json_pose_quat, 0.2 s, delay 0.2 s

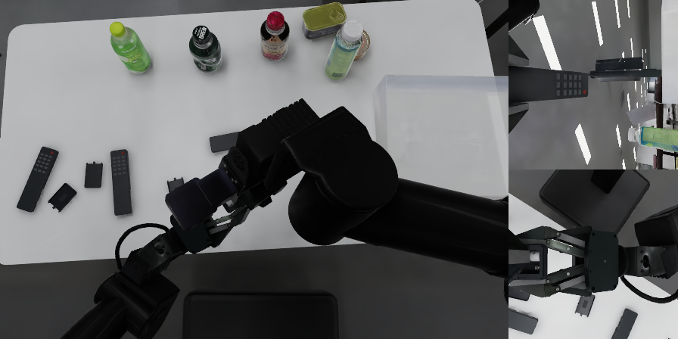R 383 34 248, -17 23 -96, 82 58 -1, 0. L 386 39 217, 54 -78 33, 82 57 0, 38. Camera 304 1 853, 20 2 -98, 1 -100 -2
{"right": {"position": [0.383, 0.034, 0.248], "rotation": [0.131, -0.455, -0.879, -0.063], "gripper": 0.000}, "left": {"position": [0.386, 0.039, 0.217], "rotation": [0.723, 0.269, 0.512, -0.378], "gripper": 0.038}}

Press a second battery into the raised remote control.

{"right": {"position": [0.436, -0.051, 0.251], "rotation": [0.114, -0.416, -0.900, -0.053], "gripper": 0.013}, "left": {"gripper": 0.022}}
